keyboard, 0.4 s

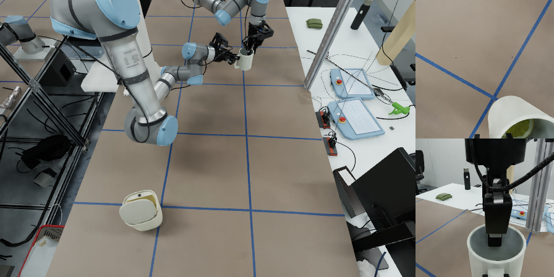R 147 786 1066, 81 42 41, 45 1 -89, 20. L 234 788 1108, -1 100 0, -89 -1 -46, 32. Camera 1020, -1 83 56, 100 1 0

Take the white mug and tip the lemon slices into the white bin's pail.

R> a4 s10 e1 x19 L> a3 r51 w2 z10
